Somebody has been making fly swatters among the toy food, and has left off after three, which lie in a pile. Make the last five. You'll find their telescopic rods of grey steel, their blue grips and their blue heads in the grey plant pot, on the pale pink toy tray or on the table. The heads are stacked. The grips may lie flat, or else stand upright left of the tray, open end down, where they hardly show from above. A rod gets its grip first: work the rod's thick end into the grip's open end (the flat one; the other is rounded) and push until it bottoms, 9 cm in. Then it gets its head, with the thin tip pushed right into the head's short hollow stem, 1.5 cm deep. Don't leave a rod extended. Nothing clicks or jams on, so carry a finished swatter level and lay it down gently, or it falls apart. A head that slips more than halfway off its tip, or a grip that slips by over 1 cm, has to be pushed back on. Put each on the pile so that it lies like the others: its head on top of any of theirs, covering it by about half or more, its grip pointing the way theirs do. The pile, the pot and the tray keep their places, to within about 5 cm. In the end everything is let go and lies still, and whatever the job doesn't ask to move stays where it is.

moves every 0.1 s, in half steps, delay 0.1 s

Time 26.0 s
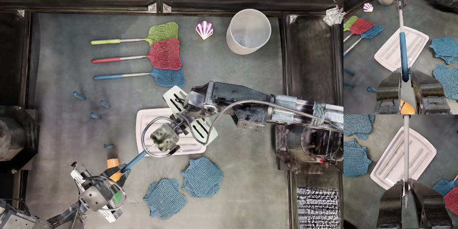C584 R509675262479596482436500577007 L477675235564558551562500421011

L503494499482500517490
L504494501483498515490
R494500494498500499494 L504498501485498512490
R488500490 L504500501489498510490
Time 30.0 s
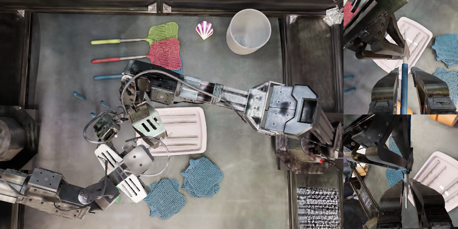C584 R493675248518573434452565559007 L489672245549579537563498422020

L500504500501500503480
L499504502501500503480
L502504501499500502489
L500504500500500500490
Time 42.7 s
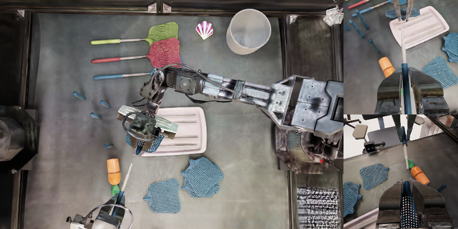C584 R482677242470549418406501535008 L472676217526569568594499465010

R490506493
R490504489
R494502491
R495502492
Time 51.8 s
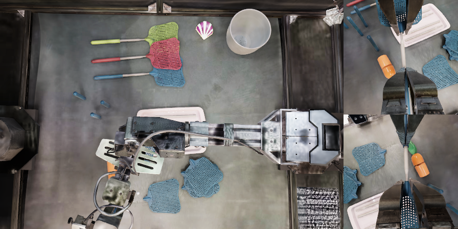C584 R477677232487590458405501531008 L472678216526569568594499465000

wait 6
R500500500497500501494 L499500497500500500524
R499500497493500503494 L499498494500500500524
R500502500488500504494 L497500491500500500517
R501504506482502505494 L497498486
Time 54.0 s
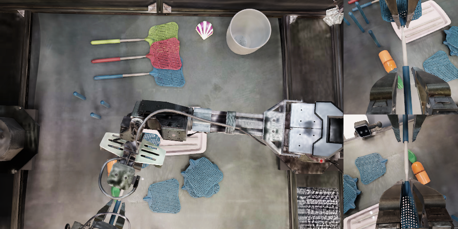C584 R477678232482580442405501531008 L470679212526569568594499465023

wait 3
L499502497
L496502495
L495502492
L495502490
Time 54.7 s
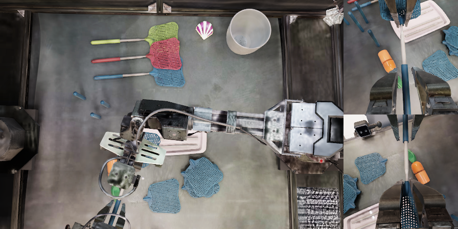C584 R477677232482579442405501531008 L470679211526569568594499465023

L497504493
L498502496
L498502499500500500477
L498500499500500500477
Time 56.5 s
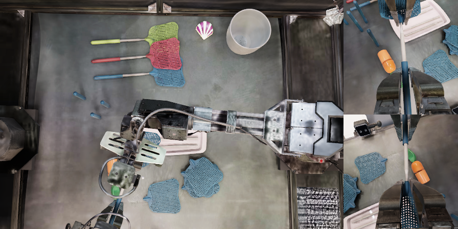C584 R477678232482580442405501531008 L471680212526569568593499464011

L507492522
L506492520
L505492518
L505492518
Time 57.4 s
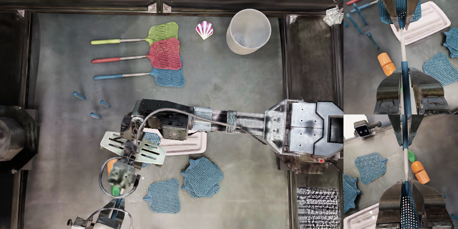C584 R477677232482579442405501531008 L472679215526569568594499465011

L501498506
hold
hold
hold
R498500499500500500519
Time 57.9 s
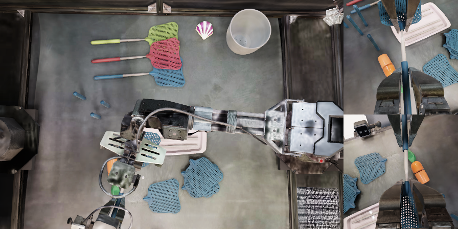C584 R477677232482579442405501532008 L472679215526569568594499465011

R501500498500500500519
R501500498500500500514
hold
L498500496
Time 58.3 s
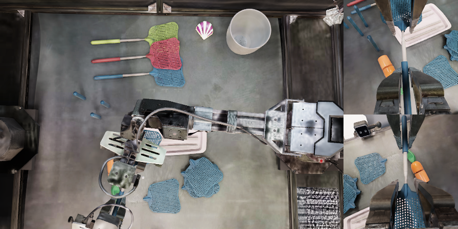C584 R477677232481579442405501532025 L472679216526569568594499465011

L498500496
L498500496
R502488504 L499498494
R503474507 L499498497
R516458515501506498500 L499500497
R525440524504514501500
R546446528507528500500
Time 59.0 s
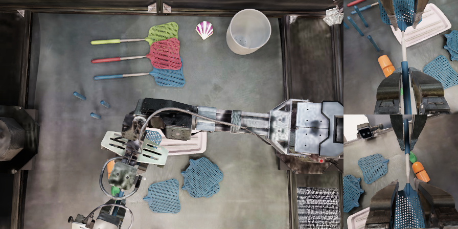C584 R480671232480580443406501534025 L472679216526568568594499465011

R563462531508538495500
R545482527507528497500
R547492531508530495500 L498484506500504500490
R557498537507536493500 L499470516500508500490
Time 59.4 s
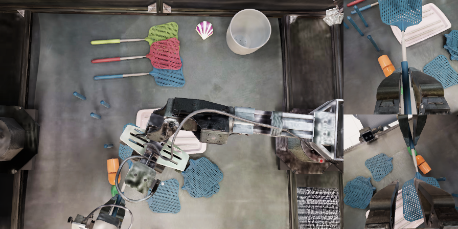C584 R490665235472582451413500550025 L472678216526569568593499464011

R544500531506528494500 L501472517500508500490
R541508536508528495500 L500468536500512500490
R545520541507532493500 L500462555500518500490
R544518543507530493500 L503458562498516499490
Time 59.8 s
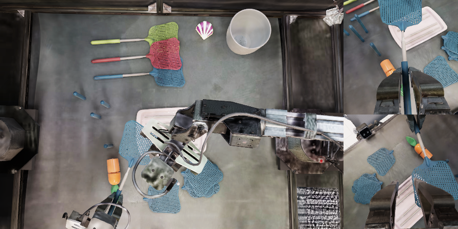C584 R499663239465585459424500565025 L471672220532569565590500456011

R539526547507530493500 L505468573498516499490
R537536550505532492500 L504478581500516500490
R534538551505532492500 L505482584502516501490
R529546550507532490500 L503488588502518501490
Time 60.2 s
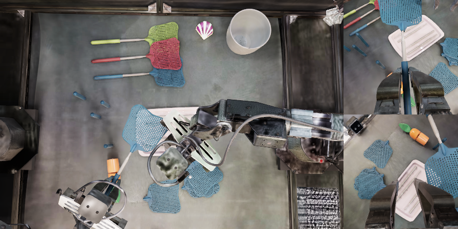C584 R506666245462587468436500577025 L471666232539570560584499446011

R524552551507532490500 L503494588502518501490
R522554550504532491500 L503498588500518500490
R519558551504532491500 L501502587500518500490
R515560550504532491500 L502504589502518501490
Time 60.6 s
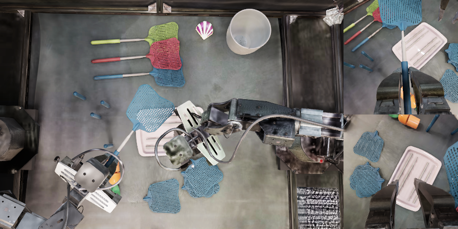C584 R510672252460589478451500587025 L470664247547570555577499436011

R513562549505532489500 L502506585502518501490
R510564547505532489500 L502510585502518501490
R508568543505532489500 L501514587500520500490
R508572543505530489500 L502516585500518500490
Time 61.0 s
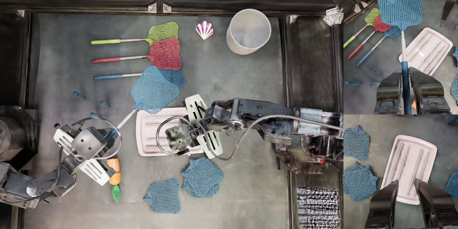C584 R512680258460591487469500595025 L470664261553569549568499427011

R507580540504532486500 L501518587499518502490
R505584539503534485500 L500524584499518502490
R504576534502528487500 L501522572497514501490
R503570525502522489500 L502524570497514501490
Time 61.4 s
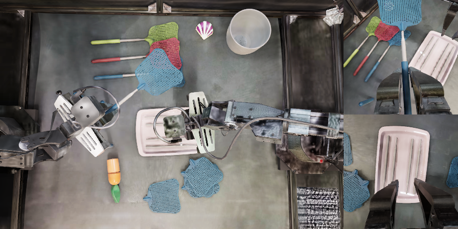C584 R513689263462592495487500599025 L469665276559569543559500419011

R503564521502520489500 L503526569496516502490
R505550515502512489500 L503526569496514502490
R505536510501504491500 L501526565496510499490
R506528506502500494500 L503526554494510498490
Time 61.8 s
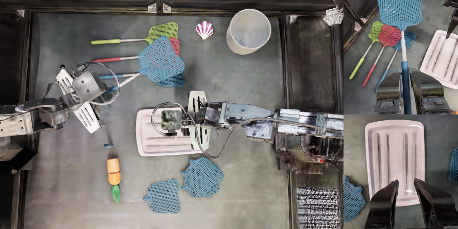C584 R513694265464593498496500600025 L469667287562569537549502413011

R504526505502500494500 L504526548494508498490
R504524505502500494500 L504528545493506500490
R504524505502500494500 L503528543493504500490
R502516504 L503526540493502500490
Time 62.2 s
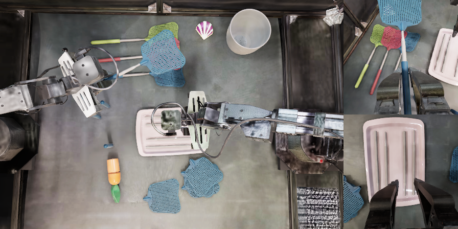C584 R513696265466594499496500600025 L469670294564570532542503409011

R501510503 L504524541494502498490
R501506503 L505524539494502498490
L506524542492502497490
L506524547492502497490
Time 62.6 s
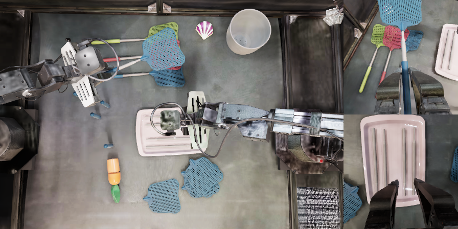C584 R514697265467594499496499600025 L468673299565571527535504406011

L507522552493500496490
L507524559493500496490
L507526562493502496490
L505534570492504497490
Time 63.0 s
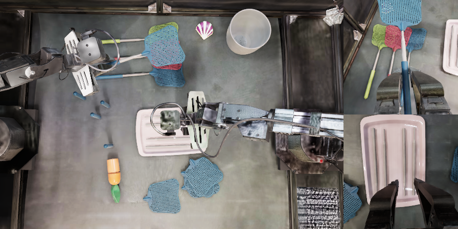C584 R514698265467594499496499600025 L468677306567571522528503404011

L503542576492506497490
L503552576492508497490
L501558575493510496490
L501548560493506496490
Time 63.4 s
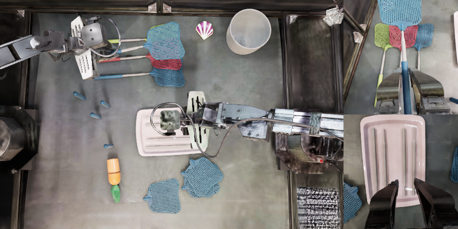C584 R514698265467594499496499600025 L468685317569571514516503401011

L501550550492504497490
L503552543494504498490
L502552537496504499490
L499544535497502498490
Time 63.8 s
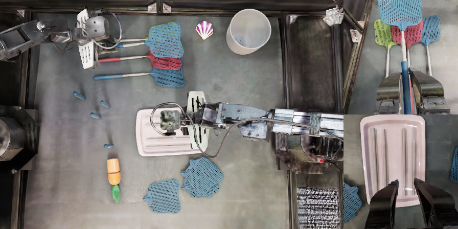C584 R514698265467594499496499600025 L468693322570571508509502400011

L501536532497502498490
L500524526
L500520522
L500520519497498498490
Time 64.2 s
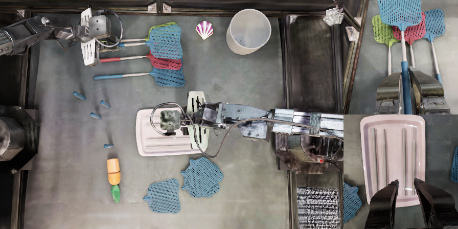C584 R514698265467594499496499600025 L468697324570571505506501400011

L499522521
L499524521496498499490
L499522521
L499522521498498499490
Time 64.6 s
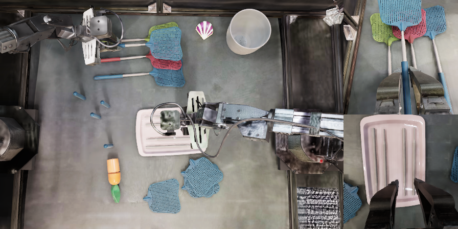C584 R514698265467594499496499600025 L468700325570572503503501400011

L500516519
L498512518497494498490
L499508516497492498490
L497506515497492498490
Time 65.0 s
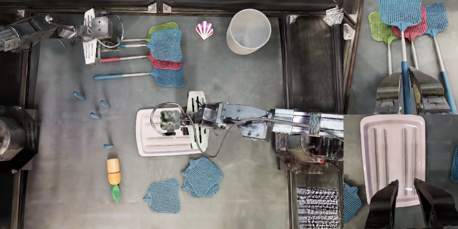C584 R514698265467594499496499600025 L468701326570571502502501400011

L497508515497494498490
L497508515497494501490
L498506511
L500502507
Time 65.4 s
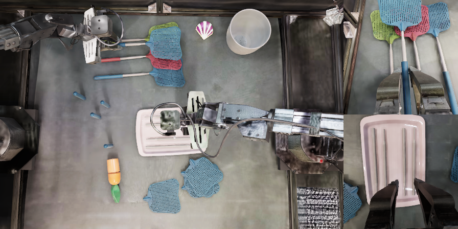C584 R514698265467594499496499600025 L468702327570571503504501400011

hold
hold
hold
hold
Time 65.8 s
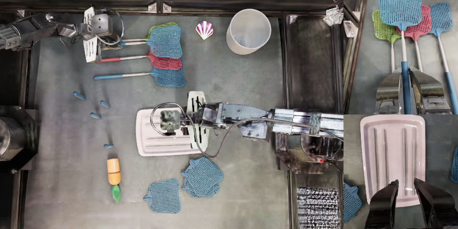C584 R514698265467594499496499600025 L468702327570571503504500400011

hold
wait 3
L500508500499500497490
L504516501
L504528501499500494490
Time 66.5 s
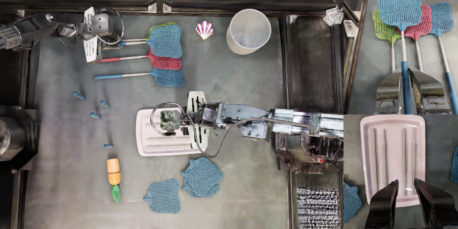C584 R514698265467594499496499600025 L468703328571571503505500400011

L506538502499500494490
L503538499
L502532497
L501522496
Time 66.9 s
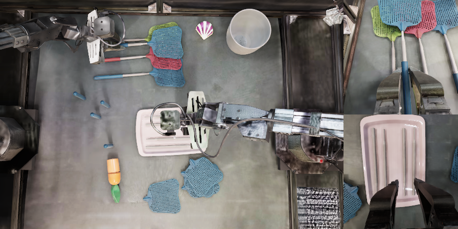C584 R514698265467594499496499600025 L469709329572569503504500400011

L498516496
L498510496
L498506496
L498504496501500498514
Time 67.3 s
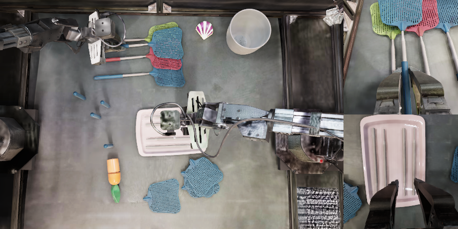C584 R514698265467594499496499600025 L470711329573569503505500400011

L497506493500502500508
L497504493500500500505
L495506492
L495504492
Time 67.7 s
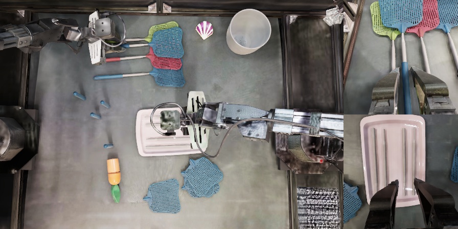C584 R514698265467594499496499600025 L470711329573568504505500400019

L496506495
L496490495
L499472494
L499450494498498506508
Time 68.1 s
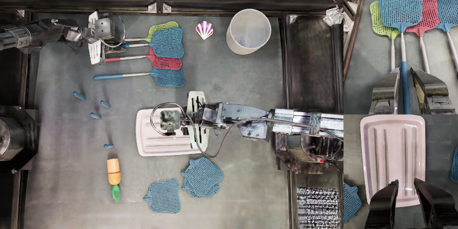C584 R514698265467594499496499600025 L469710328572569503505500400019

L503430499501496510508
L504430501504492517505
L513436499506492520500
L515442495505492525500
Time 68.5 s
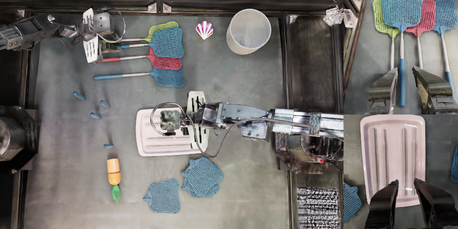C584 R514698265467594499496499600025 L467703327564577505513496401026

L515444495507492526500
L510446495506492528500
L512444493505490529500
L510444488502490530500
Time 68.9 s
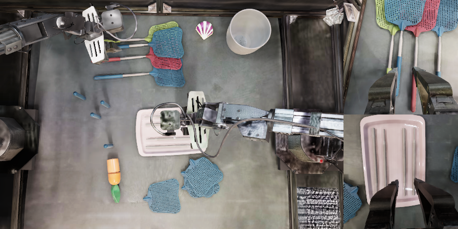C584 R514698265467594499496499600025 L466697325547588507523496403026

L511442483501488532500
L510444480500488533500
L510444478497486534500
L512448474495486533500
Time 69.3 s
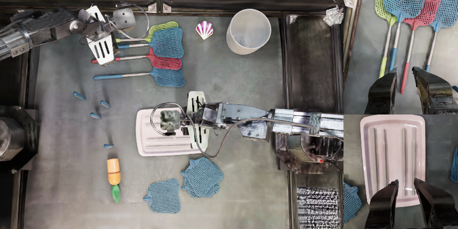C584 R514698265467594499496499600025 L466690320526596507534498406026

L510458470493486533500
L509462468490484534500
L508462465488482533500
L510466463487484532500
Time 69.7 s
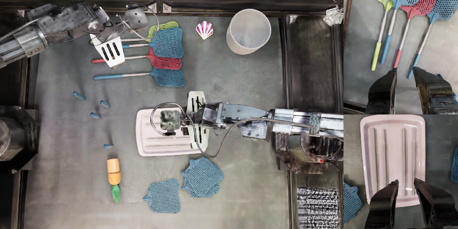C584 R514698265467594499496499600025 L465685314503600500545499411026

L509468461487484532500
L507470459485484531500
L510470459483482530500
L508472458481482529500
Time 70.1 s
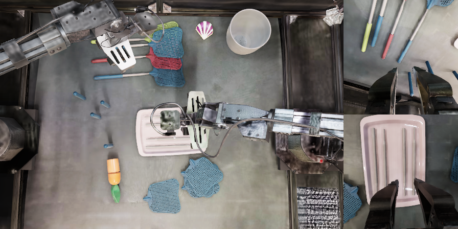C584 R514698265467594499496499600025 L464682307482598488555500417026

L509474456481482529500
L509476453480482527500
L508478451477482528500
L507484452476482525500
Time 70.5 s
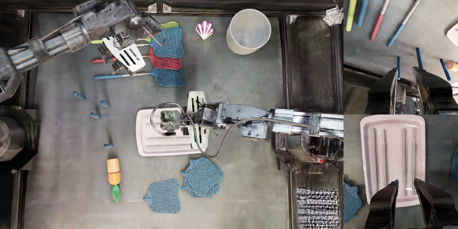C584 R514698265467594499496499600025 L464679300466590471566500425026

L507488457479484522500
L508490465486490515500
L509492472488492511500
L510496478489492510500
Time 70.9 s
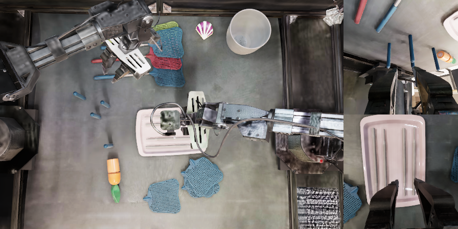C584 R514698265467594499496499600025 L463679294458580458572501431026

L509498479489492510500
L508500481489492510500
L509496487494494506500
L508498488495494504500
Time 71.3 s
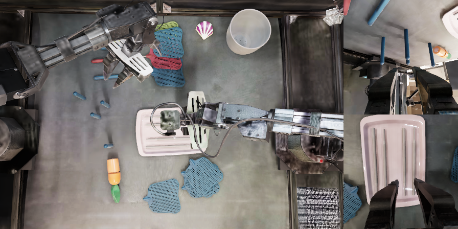C584 R514698265467594499496499600025 L464681291455574450575501434026

L508500491494494506500
L506500494495494504500
L506496499
L506492502
